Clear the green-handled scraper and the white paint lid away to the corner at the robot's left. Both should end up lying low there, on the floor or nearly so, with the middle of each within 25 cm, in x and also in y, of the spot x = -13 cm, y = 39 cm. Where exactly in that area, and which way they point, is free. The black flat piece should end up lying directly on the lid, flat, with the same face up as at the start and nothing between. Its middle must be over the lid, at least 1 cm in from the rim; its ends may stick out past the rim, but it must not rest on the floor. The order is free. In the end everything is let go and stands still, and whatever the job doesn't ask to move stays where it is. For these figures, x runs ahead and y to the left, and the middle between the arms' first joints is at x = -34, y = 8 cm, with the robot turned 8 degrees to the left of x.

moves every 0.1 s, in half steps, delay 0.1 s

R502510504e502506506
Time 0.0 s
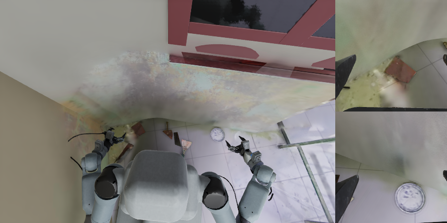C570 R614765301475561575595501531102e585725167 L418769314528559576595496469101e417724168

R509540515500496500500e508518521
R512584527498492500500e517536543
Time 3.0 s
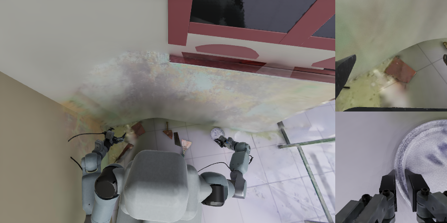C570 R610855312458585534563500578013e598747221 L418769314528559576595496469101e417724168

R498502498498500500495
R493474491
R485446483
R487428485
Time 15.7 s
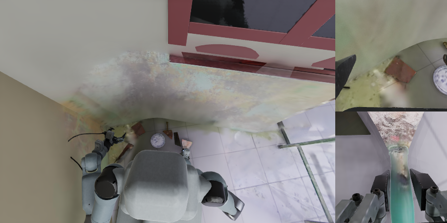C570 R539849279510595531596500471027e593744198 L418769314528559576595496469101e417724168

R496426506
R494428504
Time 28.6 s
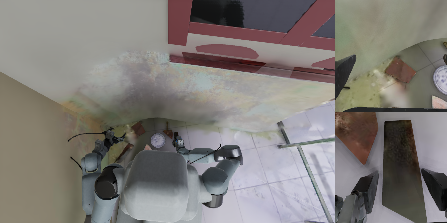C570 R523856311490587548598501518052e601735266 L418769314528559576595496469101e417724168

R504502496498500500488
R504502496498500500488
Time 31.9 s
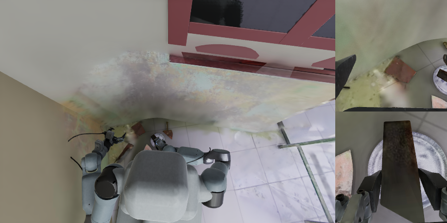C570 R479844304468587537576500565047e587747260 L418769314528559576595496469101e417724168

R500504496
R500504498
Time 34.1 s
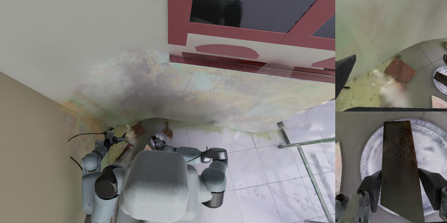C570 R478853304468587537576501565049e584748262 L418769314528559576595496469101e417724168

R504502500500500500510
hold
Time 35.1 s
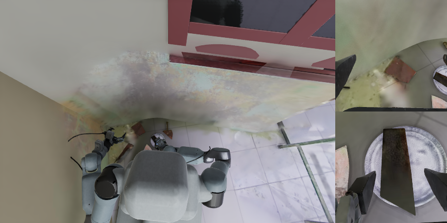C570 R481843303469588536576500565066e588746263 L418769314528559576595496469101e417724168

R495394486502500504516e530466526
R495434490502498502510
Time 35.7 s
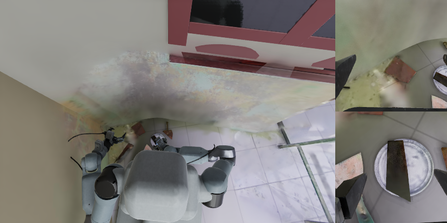C570 R481828301468587537576500565084e593741266 L418769314528559576595496469101e417724168

hold
hold
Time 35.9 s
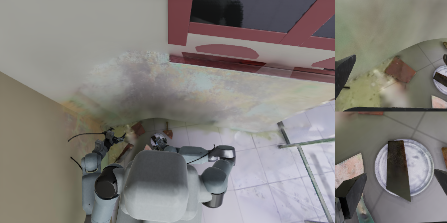C570 R481828301468587537576500565084e593741266 L418769314528559576595496469101e417724168

hold
hold
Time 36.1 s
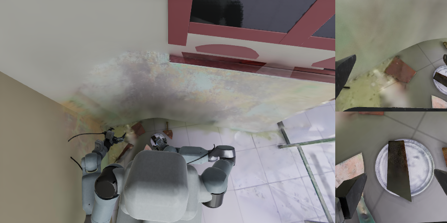C570 R481828301468587537576500565084e593741266 L418769314528559576595496469101e417724168

hold
hold
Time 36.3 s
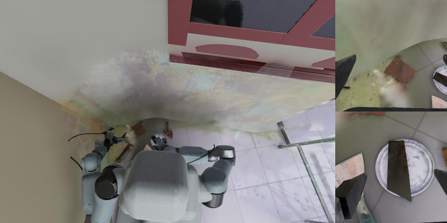C570 R481828301468587537576500565084e593741266 L418769314528559576595496469101e417724168

hold
hold
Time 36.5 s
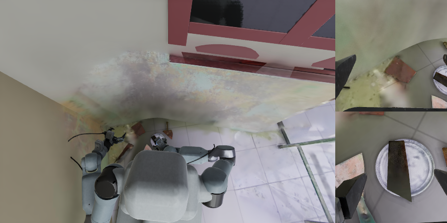C570 R481828301468587537576500565084e593741266 L418769314528559576595496469101e417724168

hold
hold
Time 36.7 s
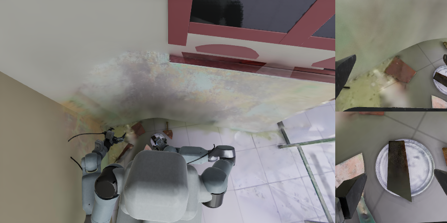C570 R481828301468587537576500565084e593741266 L418769314528559576595496469101e417724168

done
